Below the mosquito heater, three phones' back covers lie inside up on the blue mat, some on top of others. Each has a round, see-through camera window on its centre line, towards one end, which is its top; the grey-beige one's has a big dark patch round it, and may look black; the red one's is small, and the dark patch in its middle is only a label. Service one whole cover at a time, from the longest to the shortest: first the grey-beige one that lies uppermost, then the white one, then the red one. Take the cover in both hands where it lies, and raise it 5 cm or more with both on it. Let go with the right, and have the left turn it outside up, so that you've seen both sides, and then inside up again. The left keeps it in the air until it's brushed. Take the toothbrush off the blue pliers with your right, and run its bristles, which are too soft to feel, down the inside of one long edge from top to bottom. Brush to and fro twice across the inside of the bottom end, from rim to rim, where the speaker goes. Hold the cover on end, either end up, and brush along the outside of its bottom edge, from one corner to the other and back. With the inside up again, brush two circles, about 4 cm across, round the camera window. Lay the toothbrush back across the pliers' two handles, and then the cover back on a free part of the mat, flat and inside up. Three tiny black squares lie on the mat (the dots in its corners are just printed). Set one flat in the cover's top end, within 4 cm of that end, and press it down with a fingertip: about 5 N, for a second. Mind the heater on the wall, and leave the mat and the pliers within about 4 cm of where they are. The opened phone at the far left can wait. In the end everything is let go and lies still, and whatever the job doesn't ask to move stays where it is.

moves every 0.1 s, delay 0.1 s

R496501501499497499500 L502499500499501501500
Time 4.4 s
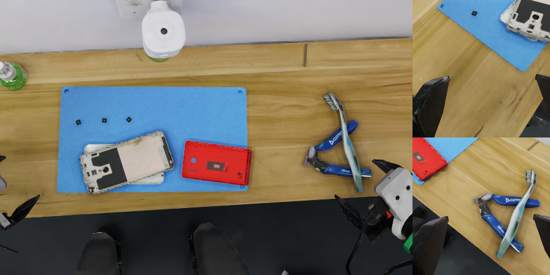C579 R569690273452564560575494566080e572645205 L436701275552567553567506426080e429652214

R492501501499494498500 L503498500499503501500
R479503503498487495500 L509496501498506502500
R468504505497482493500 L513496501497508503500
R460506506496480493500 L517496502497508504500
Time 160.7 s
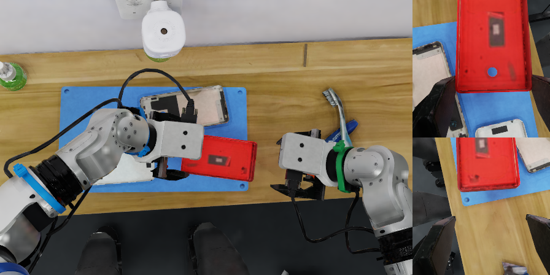C579 R539694279439578511520501598057e573646229 L503697285561579496488505401065e447648254

R529491508504520504492 L481489499522501505490
R530493509504520504500 L482487498524501505490
R531495509504521504500 L483486499524502505490
R531498509504521503500 L484485499524501505490
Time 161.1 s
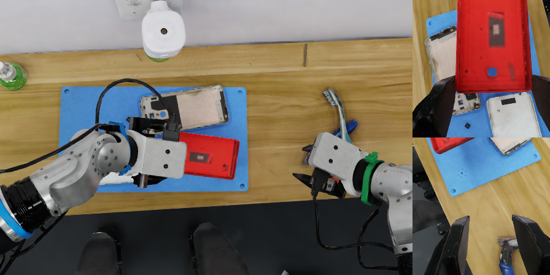C579 R549692280440575528542500591040e574646222 L495693285557581517487529405065e437647249

R529499509504521504500 L484485499525501505490
R528502509503521504500 L485485499525501505490
R529504509503521504500 L485484499525501505490
R528507508503521504500 L485484499525501505490
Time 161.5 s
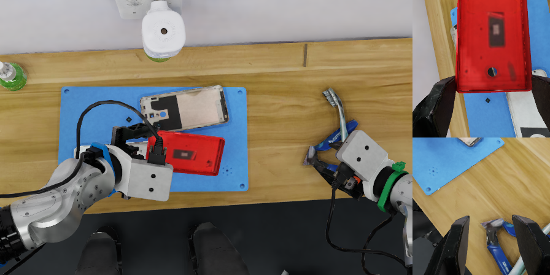C579 R558692283446571545563498578040e574646219 L489688285552576540485554417065e430644243

R528508507503521503500 L486484498525501506490
R526510506503521503500 L487484498525501506490
R525511506503521503500 L487483498524500505490
R523514505502521504500 L487483497524500505490
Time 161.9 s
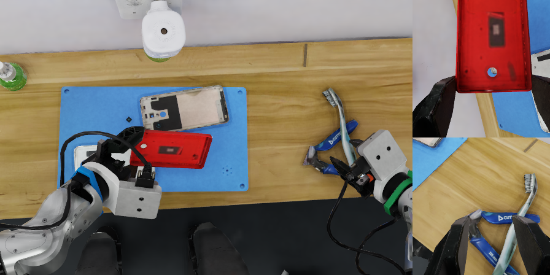C579 R566696286457567560580498560040e571649217 L484683285547565560481574435065e426642238

R523515505502521503500 L488483497525501505490
R519515504502519503500 L489483496525501506490
R516514504503517503500 L490483495525501506490
R512512503502514502500 L491482495525501506490
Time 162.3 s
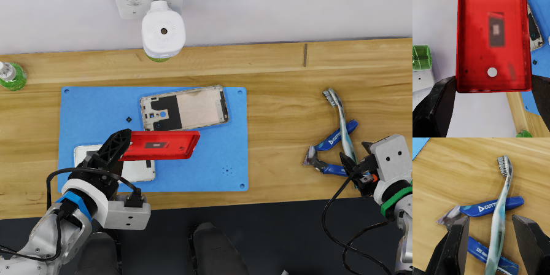C579 R573701288470565570592501539040e568653217 L479678285544547576477588459065e424642233

R510510502502511501500 L490482494524501506490
R506506501501507501500 L490484494524500506490
R504504501501504501500 L491485493524500506490e500506482
R502501501 L492485493524500506490
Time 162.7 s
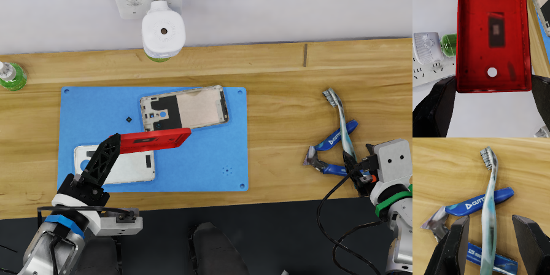C579 R575705288477563574596502528040e566655217 L476672284541526587472595485065e423643228

L493483493525501507490
L493482494526501507490
L494485492524501506490
L495487490523500506490
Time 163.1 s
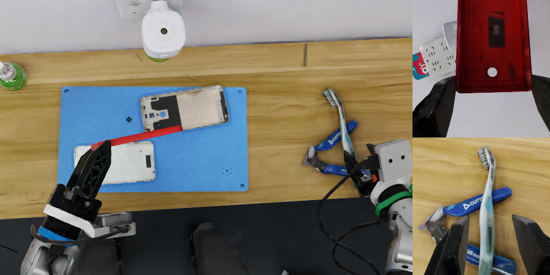C579 R576705288478563575596502527040e566655217 L473666283540502592466593512065e424645224

L496486490524500506490
L496487490524500507490
L496488489524501507490
L497489488523501507490
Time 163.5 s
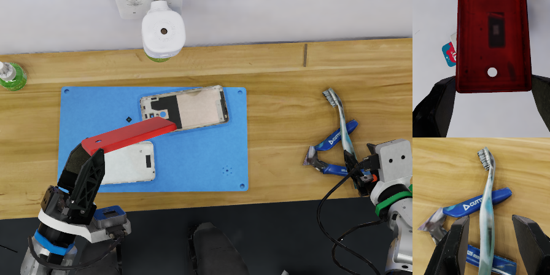C579 R576705288478562575596502527040e566655217 L471660282539478589461584538065e427648222

L498490488523501507490
L498491488523500507490
L498492488522500507490
L498494489522500507490
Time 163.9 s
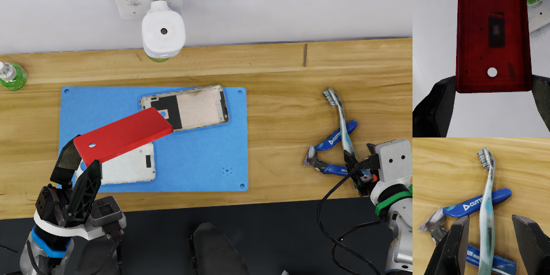C579 R576705288478562575596502526040e566655217 L470655280541455579456566561065e430652222

L498496490520500507490
L499499492513499505490
L499499492513499505490
L500498491515500505490
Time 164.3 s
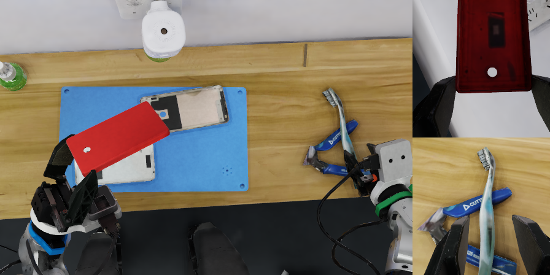C579 R576705288478562575596502526040e566655217 L470652278543439567452548574065e433655222

L500500493512500504490
L500500493512500505490e510508496
L500500492514500505490e511508497
L501502493510501505490
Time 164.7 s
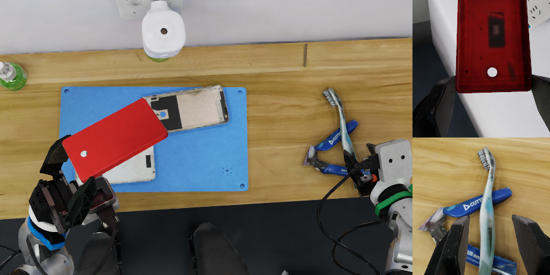C579 R576705288478562575596502527040e566655217 L469650277544429555450532580065e436658223

L502503494505501504490
L501504496
L501505497
L502505497
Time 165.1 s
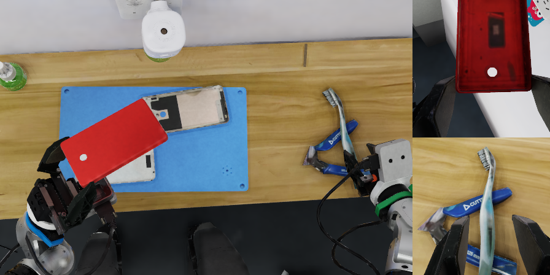C579 R576705288478562575596502527040e566655217 L469649275546426549449523583065e438659223

L502505497
L502504497
L502503498
L501502499
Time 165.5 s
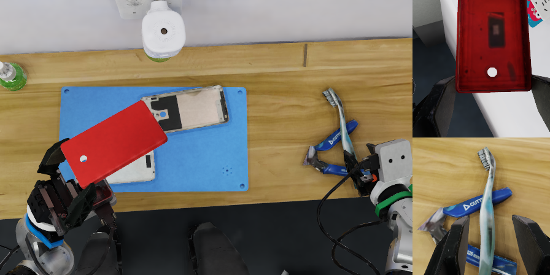C579 R576705288478562575596502527040e566655217 L469650275547427550449524583065e438659223

hold
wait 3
L500500500497501499490
L500501501494500497490
L499501502488501495490
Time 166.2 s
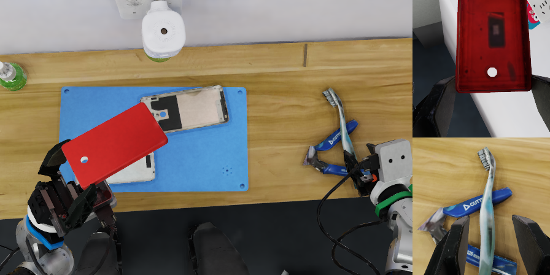C579 R576705288478562575596502527040e566655217 L469651275547428552449526582065e437659222

L499501503483500493490
L499501503480501491490
L500501503479501490490
L500502504479501490490
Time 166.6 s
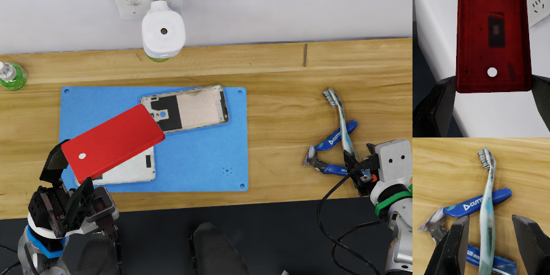C579 R576705288478562575596502527040e566655217 L468652276541438567452547574065e434656220

L500503504479501490490
R498500504500501500500 L500503503479501490490
R495500508500502499500 L500503503479500491490
R495503509 L501503503479500490490
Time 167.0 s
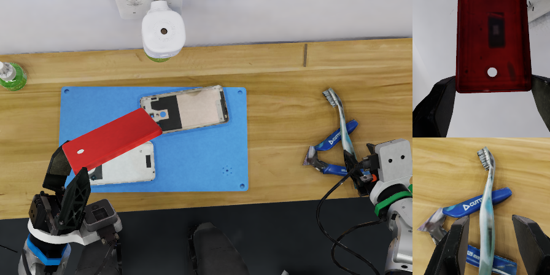C579 R576705289479563575597502526040e565656218 L467654278534454582458570557065e430652218

R496506509 L501503503479501490490
R499509507 L500504503479501490490
R500511506 L500505503478501490490e492488494
R499510505 L499507503477500489490e493489494
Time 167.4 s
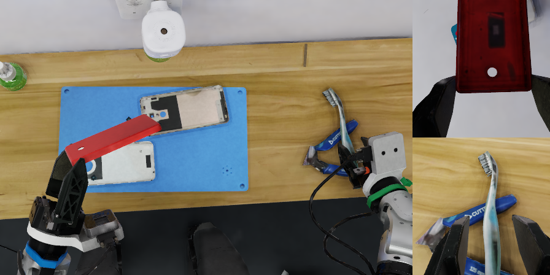C579 R574707292479562576597503524040e564657221 L467656279531474591466587537065e426648217

R499509504 L499504504478500490490
R499508504 L499503505479500490490
R499507504 L500504504479499490490
R498506503 L500505503478499489490
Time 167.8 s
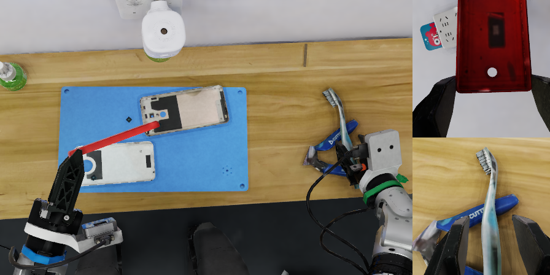C579 R574710294480562576597502524040e563657224 L466659280529497596476596511065e423643216

R498506503 L500505503479500490490
R498504503 L500505504479500490490
R499504503 L501505504478500489490
R498503502 L501504503478500489490
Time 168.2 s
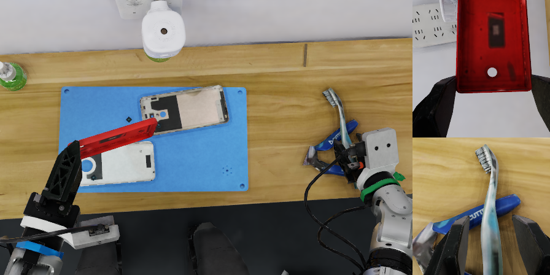C579 R574711294480562576597502523040e562657226 L466662281529519594486598484065e421638218

R498502502 L502504502478500489490e496489501
R498501502 L503504502478500489490e500499492
R498500501 L503502504480500490490
R498500501500499500461 L503500506481500491490
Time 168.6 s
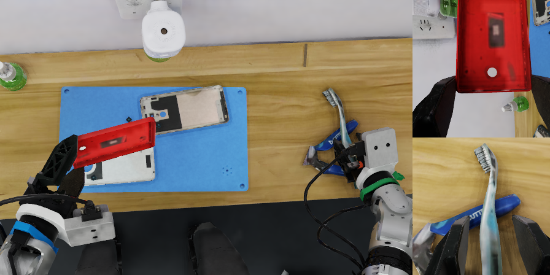C579 R574712295481562576597502523040e562657227 L466666281531542585498590456065e419635218

R498500501500499500461 L502500505481500491490
R499501500500499500476 L503502503479500490490
R499501500500499500486 L502503502479500490490
R499501500500499500486 L500504503479500490490
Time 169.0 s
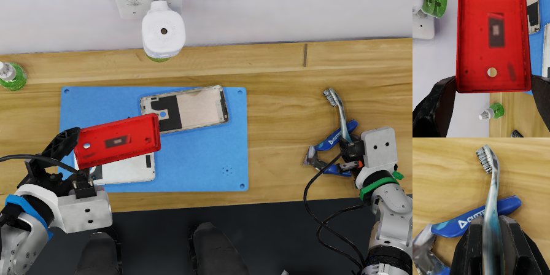C579 R574712295480562576597502524015e562657227 L467667282537558572507576435065e420636219

R500501500500500500486 L500505502478500490490
R500499500 L501504503478499491490
R500498499 L501504503478499491490
R498487499500499499490 L500506501478498491490
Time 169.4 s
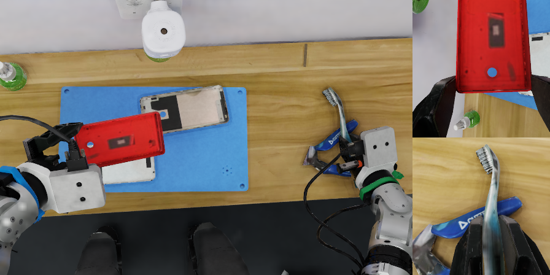C579 R573712295480562576597502525015e562657226 L468669283544571555513555418065e420637224

R498476499502498498490 L499506501477498491490
R492465500506495495490 L500503502480499491490
R487457503510492494490 L500504501482499492490
R485457503511491493490 L500504500484499493490
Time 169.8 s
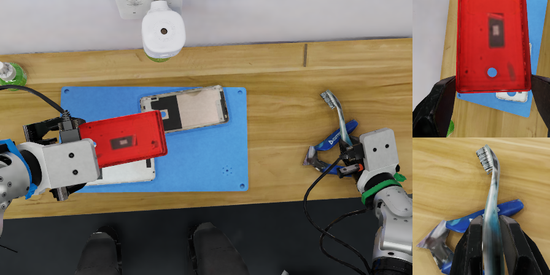C579 R571706293478562575595498530015e564657220 L468671283551578536519531407065e421638231

R482457502512491492490 L501501501485499493490
R479459499513490492490 L502501502485499493490
R479462499512491492490 L501500502486499494490
R478464498512490491490 L501500502489499495490
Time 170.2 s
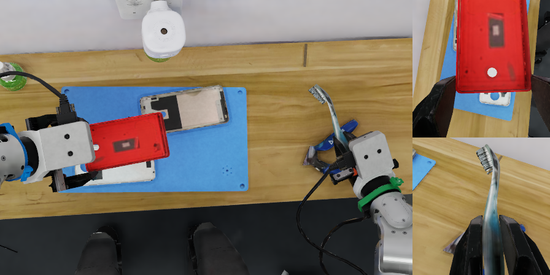C579 R564693292473555579591486540015e565655212 L469673283557580521520512403065e423638235

R475466497512490491490 L500499501492499496490
R475470496511491491490 L501497502495499496490
R472471496511490491490 L500495503498499497490
R470473494511490490490 L501495504
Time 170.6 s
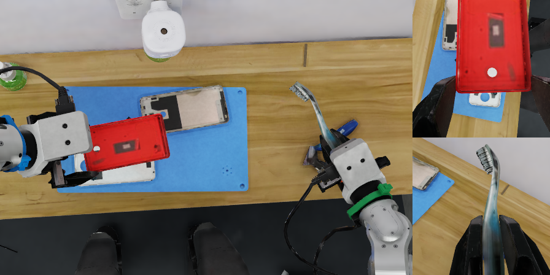C579 R555683291469548582583472548015e566653207 L469674282559579513521500402065e424639237

R471476493511490491490 L501494504
R469478493511490491490 L501494504
R466478493511489491490 L501494504
R468480493511490491490 L500495503
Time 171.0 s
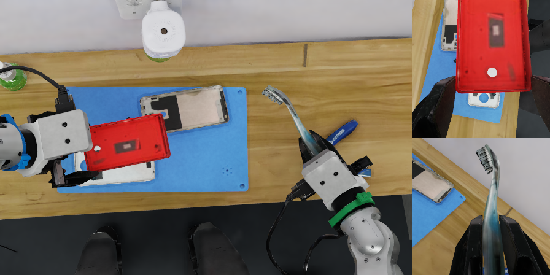C579 R544676288463542583573458554015e566652204 L469674282560579513521499402065e424639237

R467482492511490491490 L500496503
R465484490511490491490 L500497502
R467486491510490492490
R466488490510490491490
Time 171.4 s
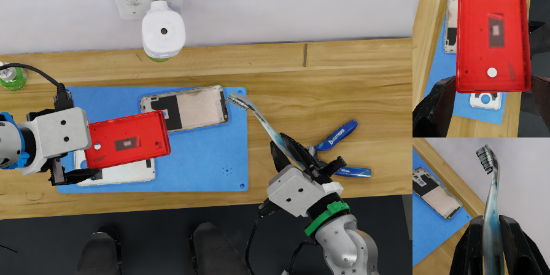C579 R532671286456535583561445556015e566652203 L469673283561578514522500402065e424639237

R464488490511489490490
R467488491510490492490
R466489491510490492490
R463490490511489491490
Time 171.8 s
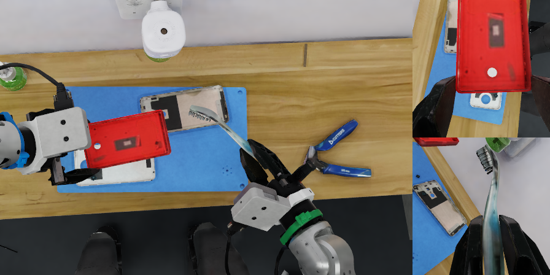C579 R521667283449532580548433557015e565653205 L469673283561578514522500402065e424639237

R469492491510491492490
R469493490511490492490
R467493490511489492490
R473493492510491493490e490509504
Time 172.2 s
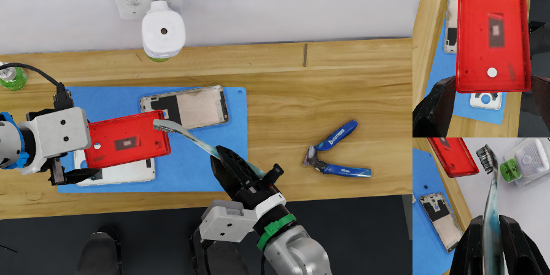C579 R510665280443528577533422553015e564655208 L469673283561578514522500402065e424639237

R477496492508491493490e490508502
R479497493508491493490
R478498493508490493490
R483498494506493495490
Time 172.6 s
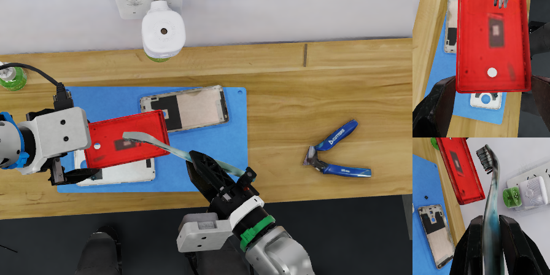C579 R502664279437526573520414547015e562657211 L469673283561578514522501402065e424639237

R486499494505494496490
R488498495505494496490
R488498496506494496490
R489498495505494497490
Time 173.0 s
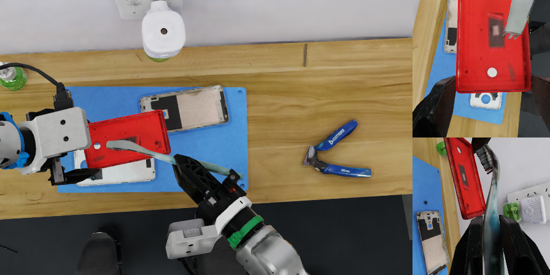C579 R498664277433525570511410542015e561658213 L469673283561578514522501402065e424639237

R489499495505494497490
R492498496504495498490
R493498497504496498490
R494498497504496498490e496502499
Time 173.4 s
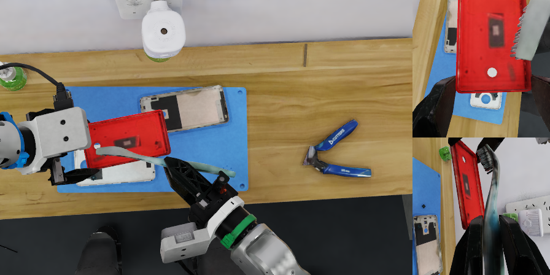C579 R495664277430524567505408539015e561658215 L469673283561578514522501402065e424639237

R495498497503497498490e496502498
R497498498
R498498499
R499498499
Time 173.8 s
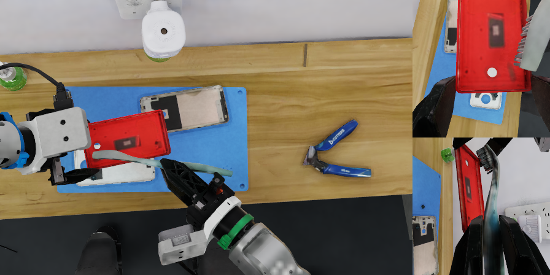C579 R494664276429525566501407536015e561659215 L469673283561578514522500402065e424639237

R499497499
R498497499
R499497499
R499498499
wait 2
